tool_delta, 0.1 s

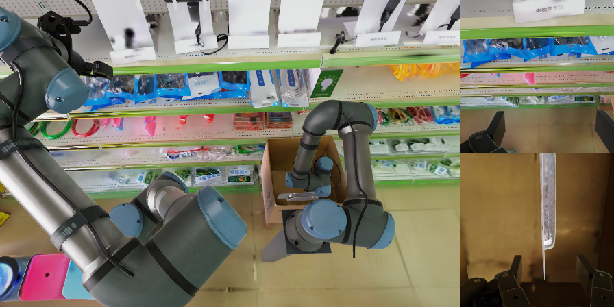R 430 1405 510, -8 100 -1, 4 -1 -100, 56. L -407 509 521, -3 86 51, 100 2 2, 88. Camera 953, -2 89 46, 100 2 0

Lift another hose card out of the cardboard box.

R503502508497499500501 L500500500500500500501
